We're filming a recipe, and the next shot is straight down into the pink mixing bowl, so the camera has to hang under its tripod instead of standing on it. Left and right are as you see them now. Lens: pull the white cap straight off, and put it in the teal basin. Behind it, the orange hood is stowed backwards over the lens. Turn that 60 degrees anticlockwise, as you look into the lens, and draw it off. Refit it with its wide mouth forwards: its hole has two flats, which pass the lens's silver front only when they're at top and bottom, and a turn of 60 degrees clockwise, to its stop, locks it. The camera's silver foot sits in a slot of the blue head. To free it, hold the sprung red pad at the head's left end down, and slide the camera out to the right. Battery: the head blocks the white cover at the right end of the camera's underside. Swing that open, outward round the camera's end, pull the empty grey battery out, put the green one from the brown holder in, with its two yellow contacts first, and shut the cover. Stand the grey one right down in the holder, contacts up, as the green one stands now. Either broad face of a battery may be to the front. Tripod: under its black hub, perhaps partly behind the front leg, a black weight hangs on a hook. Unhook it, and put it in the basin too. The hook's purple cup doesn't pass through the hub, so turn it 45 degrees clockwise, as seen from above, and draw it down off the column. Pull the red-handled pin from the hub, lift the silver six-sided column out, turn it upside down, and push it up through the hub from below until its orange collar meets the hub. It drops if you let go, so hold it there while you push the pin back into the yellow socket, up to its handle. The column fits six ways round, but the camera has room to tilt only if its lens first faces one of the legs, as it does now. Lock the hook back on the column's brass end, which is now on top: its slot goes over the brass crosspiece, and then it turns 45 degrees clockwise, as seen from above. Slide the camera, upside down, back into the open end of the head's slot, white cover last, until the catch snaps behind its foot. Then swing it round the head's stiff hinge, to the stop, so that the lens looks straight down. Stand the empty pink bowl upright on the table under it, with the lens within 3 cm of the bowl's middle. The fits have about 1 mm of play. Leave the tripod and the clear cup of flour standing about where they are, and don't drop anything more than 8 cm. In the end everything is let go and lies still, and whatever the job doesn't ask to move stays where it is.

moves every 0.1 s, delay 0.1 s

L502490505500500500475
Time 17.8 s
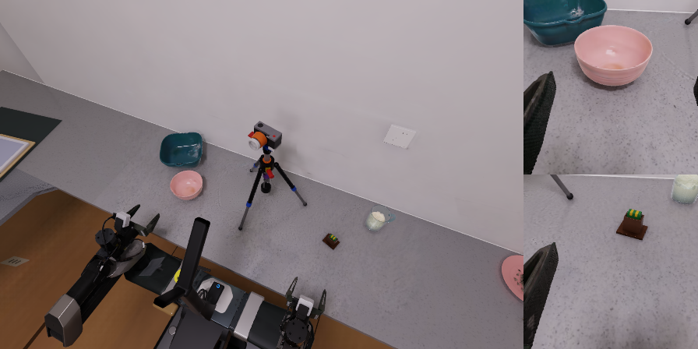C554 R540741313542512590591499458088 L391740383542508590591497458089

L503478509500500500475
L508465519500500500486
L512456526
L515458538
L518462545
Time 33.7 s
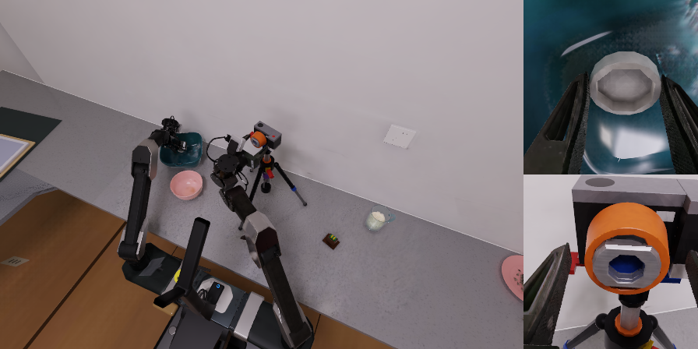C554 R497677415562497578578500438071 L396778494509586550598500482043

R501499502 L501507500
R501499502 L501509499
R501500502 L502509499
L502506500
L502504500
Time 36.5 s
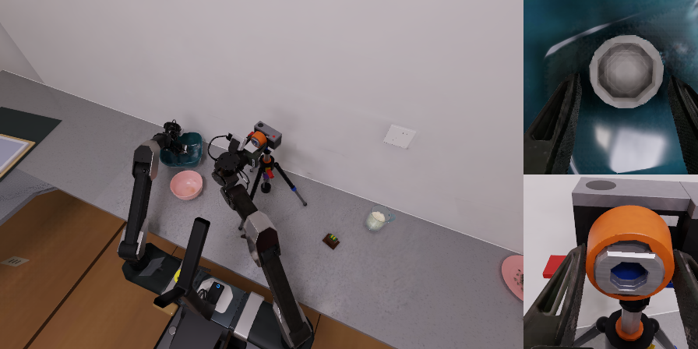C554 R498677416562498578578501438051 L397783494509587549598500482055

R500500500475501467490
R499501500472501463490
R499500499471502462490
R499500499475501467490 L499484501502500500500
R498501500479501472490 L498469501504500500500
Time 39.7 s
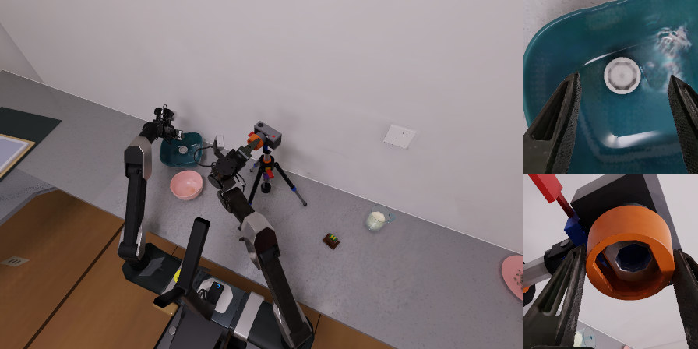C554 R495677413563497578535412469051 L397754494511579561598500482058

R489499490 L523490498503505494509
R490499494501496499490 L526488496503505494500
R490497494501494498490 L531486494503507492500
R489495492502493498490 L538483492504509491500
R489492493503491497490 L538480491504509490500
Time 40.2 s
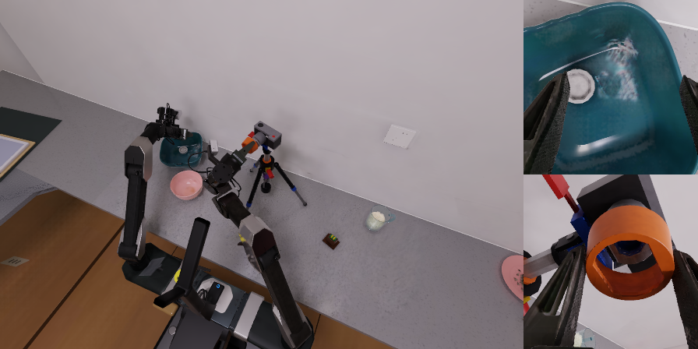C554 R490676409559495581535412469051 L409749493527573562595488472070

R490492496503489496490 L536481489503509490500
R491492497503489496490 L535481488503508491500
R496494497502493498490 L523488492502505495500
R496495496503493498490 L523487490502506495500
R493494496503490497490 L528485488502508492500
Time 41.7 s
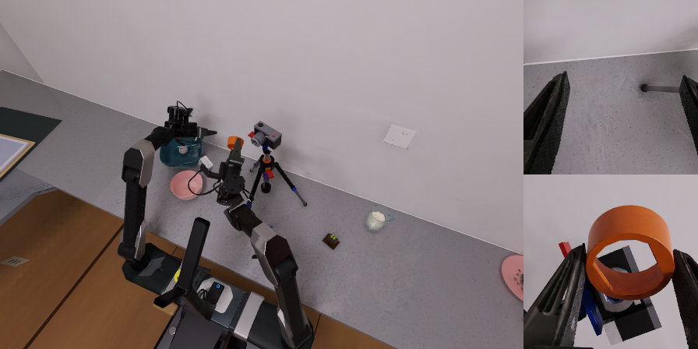C554 R479671407510479597534409477051 L445727475574548548567458439070

R502500500500494499490 L517488483501506495500
R498503500500490498490 L521485478501509493500
R498505500499488497490 L526480473501511492500
R501505498498488498490 L524479471501511492500
R501505497498489498490 L522480470501512493500
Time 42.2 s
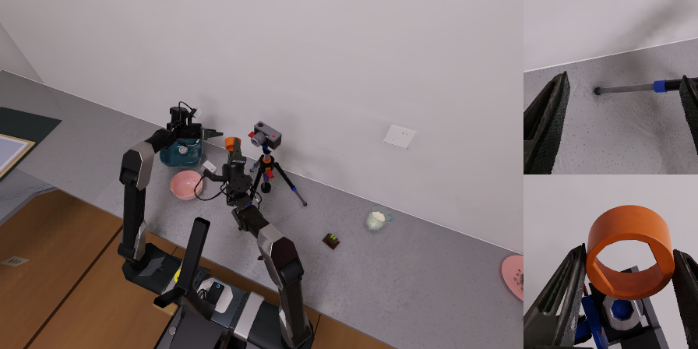C554 R477672407491479597534408483051 L455720465585537537552452430070

R501504496498489498490 L521481470501511493500
R501505496498488499490 L520480470501511493500
R503506496498488499490 L519480467501512493500
R504506496498489499490 L518481467501512493500
R504507495497489499490 L516482466501512493500
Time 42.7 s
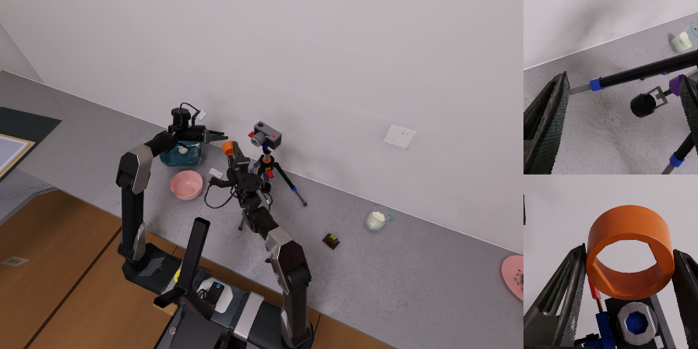C554 R475674404468482593534406494051 L463710451595526520531447421070

R504507494496489499490 L514482465501512494500
R504507494496489499490 L513483466501512494500
R505507493497489500490 L511482465500512494500
R505508491496489500490 L510484464500513495500
R505509491496490500490 L509484464501512495500
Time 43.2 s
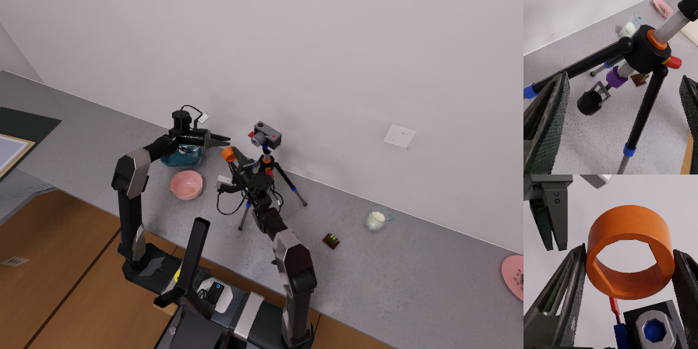C554 R474677400448488584533406507051 L469702435599515499508445417070

R506508491496489500490 L507484463501512494500
R507509491495488500490 L505484462501513495500
R508509492495490500490 L504486464501513495500
R510508495495490500490 L502486463501513495500
R511509497494489500490 L500487462501513496500
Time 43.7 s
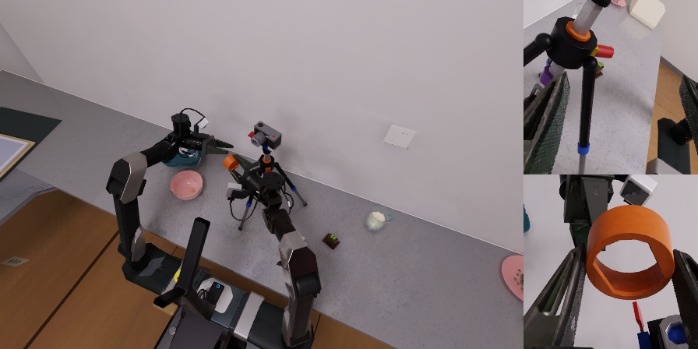C554 R475681395430493572530407521051 L471695419597506478485446417070

R513509500494490500490 L500487464501513496500
R515507500495490501490 L501488464501512496500
R516508500494490501490 L501491467501511497500
R515508501495492501490 L501493471501510498500
R511506502496496500490 L501494480500506498500
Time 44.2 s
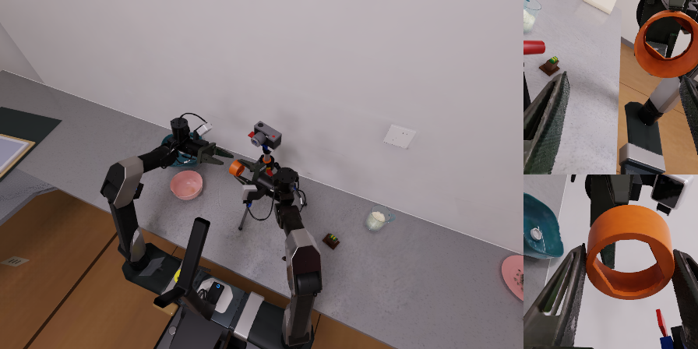C554 R480684392417498556525410535051 L470689403591501459465449422070

R510506500496496500490 L506497486500503499500
R510504498497494501490 L510499488
R511504500497495501490 L511499490
R510504501497497501490 L509499491500502500500
R508504500497497501490 L508499493
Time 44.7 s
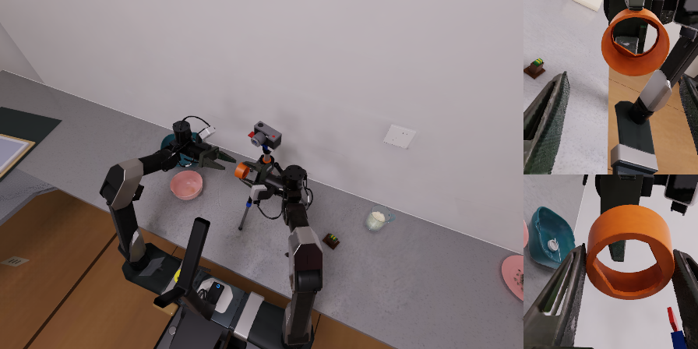C554 R484686390412500547522412542051 L473688397589499455461449423070

R507504500497497500490 L508500494
R505503501 L506501496
R505502501498499500490 L506501496
R505502499498497501490 L507501495
R505502500 L507502495
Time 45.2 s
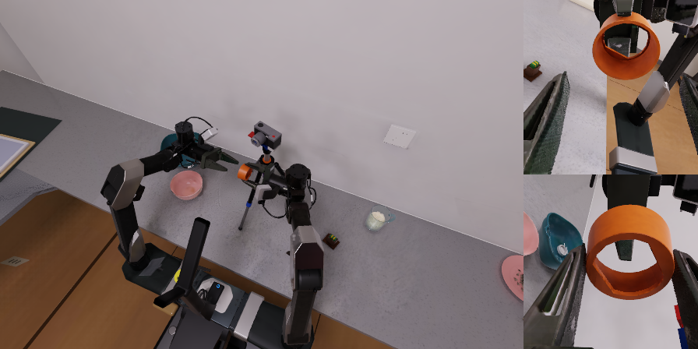C554 R486687389410500543521413545051 L475687395589499455460450423070

R504502502 L504502497
R502502502 L503501499
R501502502 L502501499
R501502502 L502501499
R501501501 L502501499
L502501499
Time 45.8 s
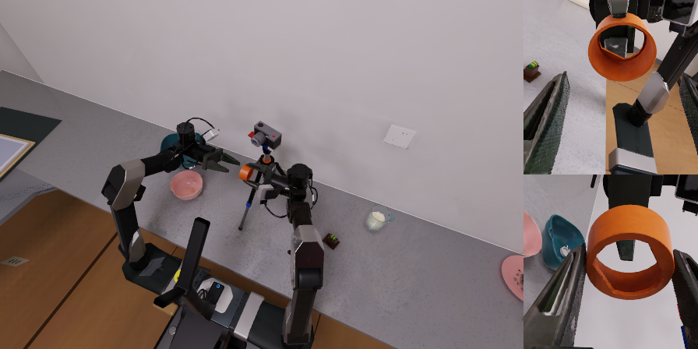C554 R487687389409501542521414546051 L476688394589499454460449423070

hold
hold
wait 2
L508500497
L515501494
L512501495
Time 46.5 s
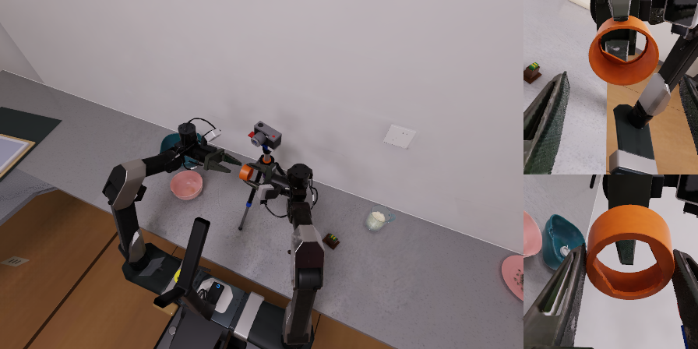C554 R487687389409500542521414546051 L479688393589499455461449423070

L511501495499501499500
L511500495
L511501494
L508501496
L506500497
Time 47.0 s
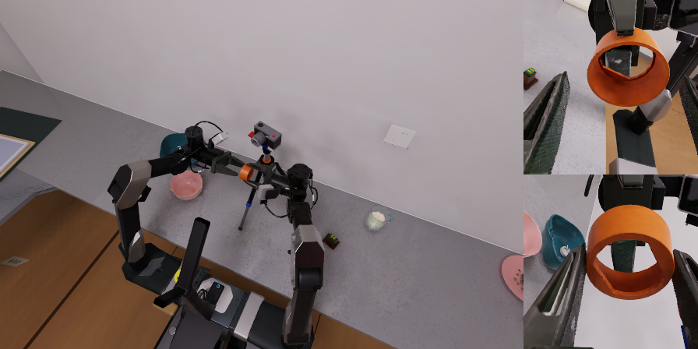C554 R487687389409500542521414546051 L484688391589499454460449424070

L506499497
L507500496
L506500496
L505500497
L505500497
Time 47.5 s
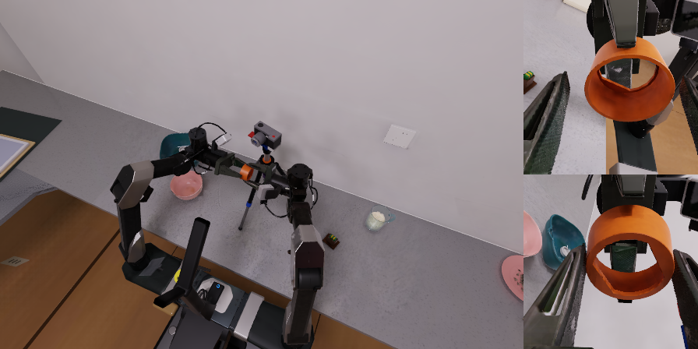C554 R487687389409500542521414546051 L487688389589498454459450424070

L503500498
hold
L500500500500500500460
L500500500500500500460
L500500501500500501460
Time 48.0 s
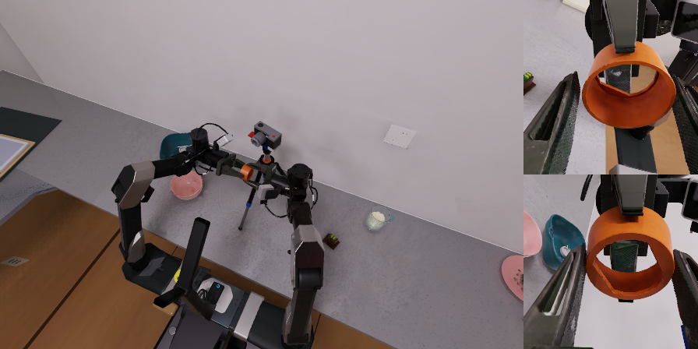C554 R487687389409501542521414547051 L488688389589498454459450424053

L500500501500500501460
L500500501500500500460
L500500501500500500460
hold
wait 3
R500501500500500500522
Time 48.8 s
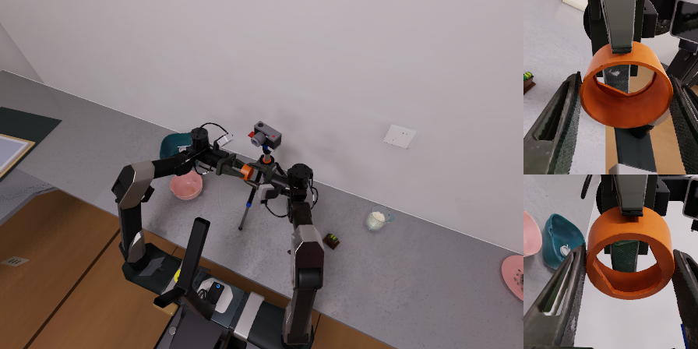C554 R487687389409501542521414547051 L488688389589499453459450424053

R500501500500500500522
R500500500500500500519
hold
hold
hold
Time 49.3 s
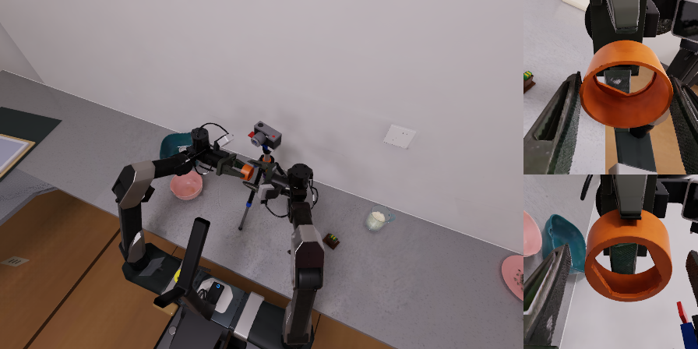C554 R487687389409500542521414546072 L488688389588499453459449424053

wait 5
R511499495
R521499490
R528497491500504500500
R529496494498508501500
R520495500496512502500
R512494507494516503500
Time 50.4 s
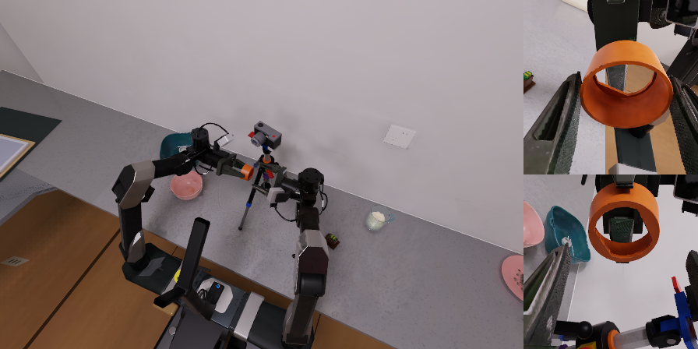C554 R497687387413501550527416548072 L488688389588499453459449424053

R508493508494516504500
R507493506494516504500
R508493505494516505500 L497500501
R509492504495516506500 L494499502501499499490
R509493503496514505500 L493498502501495499490
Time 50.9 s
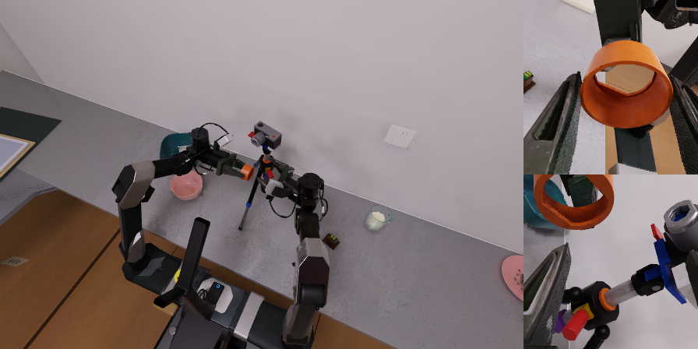C554 R502685392430501572546424546072 L488689389589499454460449424053

R508494501497512504500 L493496502502490499490
R504496499483507521500 L494494499502485499490
R500498497470502539500 L496493496502483499490
R500500499467500543500 L498493494502483499490
R500501500467500543500 L499493496502482499490
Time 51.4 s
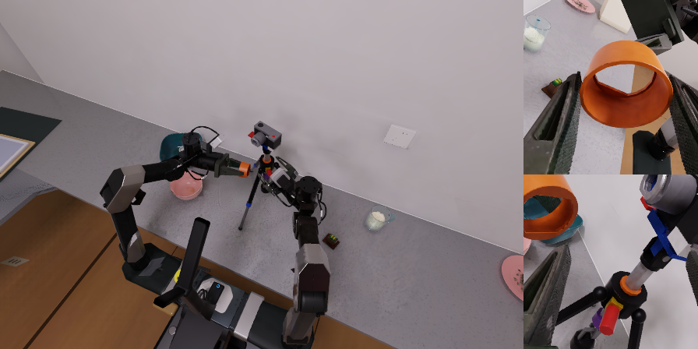C554 R505683392441501581578477558072 L486687391598500480482451415053

R501501500467500543500 L502493499502482499490
R500501500467500543500 L504492500501482499490
R500501500466500543500 L504492502501482499490
R500501500467500543500 L502492501501483498490
R501500500467501543500 L500491502501483498490
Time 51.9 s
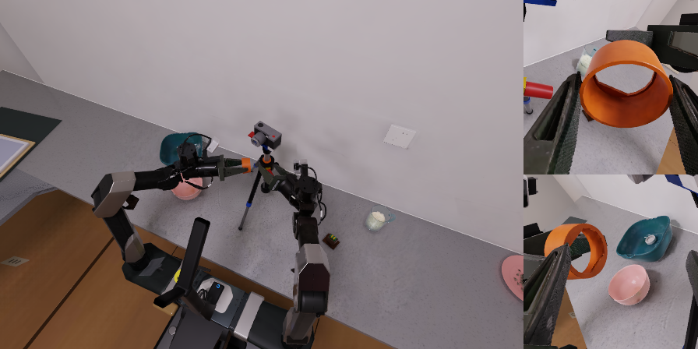C554 R505683392441500580555573541072 L487684394599499516514453413053

R501501500467500543500 L499490502501482498490
R503499501481503525500 L497490502500482498490
R506499502494507507500 L496491502499483498490
R510496501497511505500 L496491502499483499490
R513494499497514507500 L496492502499482499490
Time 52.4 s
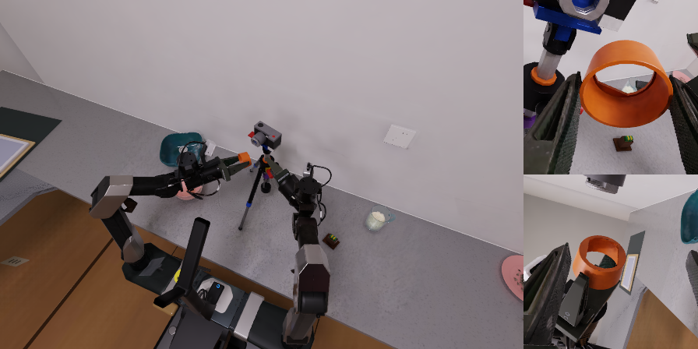C554 R508683393449501586520597511072 L485680398587498549542452423053

R515494497497515507500 L500495504499482499490
R516493496498515507500 L504498505499483500490
R517493495498516508500 L507500506498484501490
R516495494498514508500 L507498505498486500490
R509496494499508505500 L506499502499492500490
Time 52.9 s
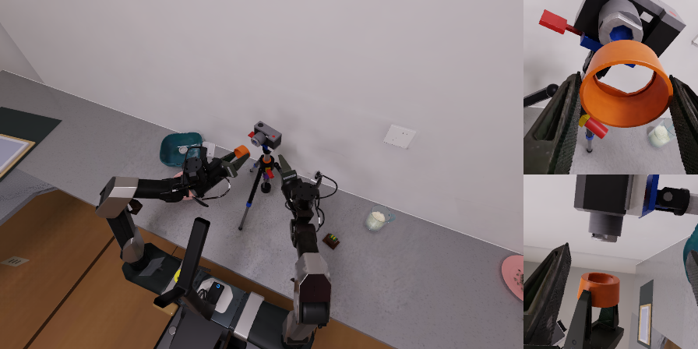C554 R517680393475499597508600503072 L485678402567499575564450442053

R507497495500506503500 L507501504500497500490
R507498496500506503500 L507500506500498500490
R506499496499505503500 L506500508
R505498497500505503500 L505502508499498500490
R505498497500505503500 L504502509
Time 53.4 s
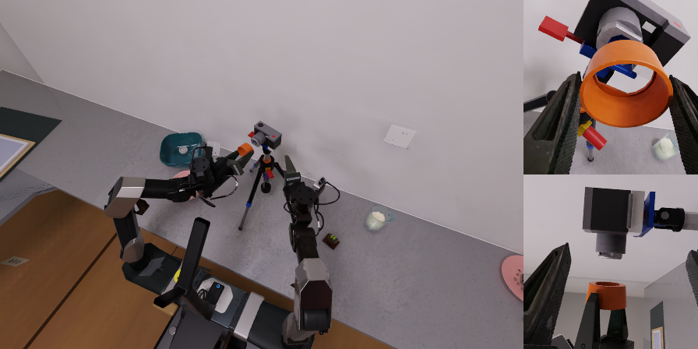C554 R520680391484499599503600501072 L488678404564499577566450444053

R503499497500503502500 L503501506500498500490
R503499497500502501500 L503501506
R503499498500503502500 L504501506
R502499498 L503501504
R500500499 L502502503
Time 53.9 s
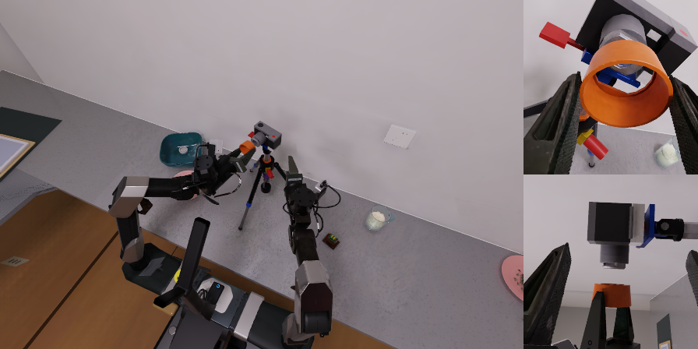C554 R522679390490499600500600501072 L489678406563499578567450445053

L501501501
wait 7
L503499503500502501490
L505499505501502502490
L505499508501501502490
L506500507
